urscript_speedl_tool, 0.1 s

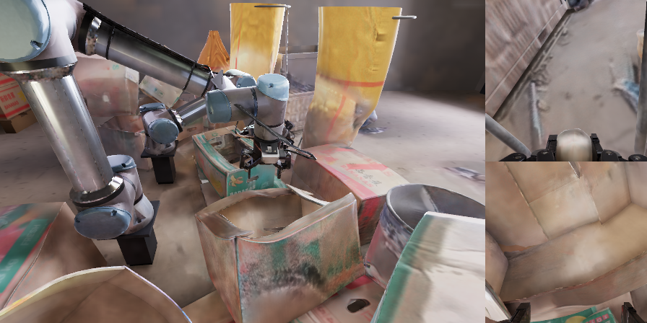R 67 442 619, -1 98 20, -100 -1 0, 88. L 317 740 1459, 41 63 65, 61 34 -72, 34. Camera 803, 0 53 85, 100 0 0

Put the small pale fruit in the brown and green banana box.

speedl(in_tool([0.000, 0.000, 0.000, 0.00, 0.00, 0.00]), a=5) # right
rq_move(0) # right
speedl(in_tool([0.064, 0.023, -0.241, -0.19, -0.31, -0.25]), a=5) # left
rq_move(186) # left
